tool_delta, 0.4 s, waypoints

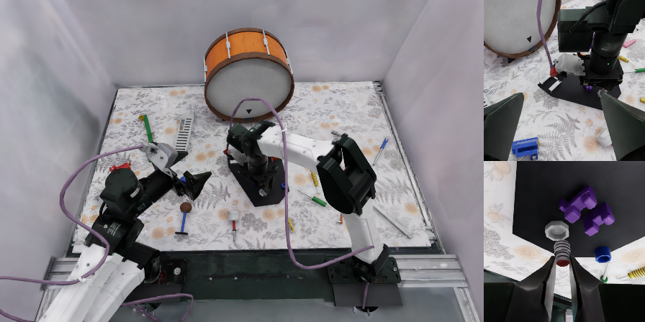R 62 804 378, 3 100 -2, 64 0 77, 14. L -134 603 351, 67 8 74, 74 -1 -67, 88. Camera 853, -2 86 51, 100 2 0

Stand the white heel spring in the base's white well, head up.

R508491496501502496486 L500500500500500500501
